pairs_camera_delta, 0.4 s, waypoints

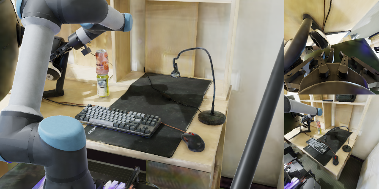R -414 -178 1506, -84 53 12, -1 20 -98, 53. Camera 660, 0 -92 -39

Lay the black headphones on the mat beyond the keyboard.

position x=-6 y=+3 z=-1 rotation rx=-0.3 ry=-0.3 rz=+0.2 grip=-41
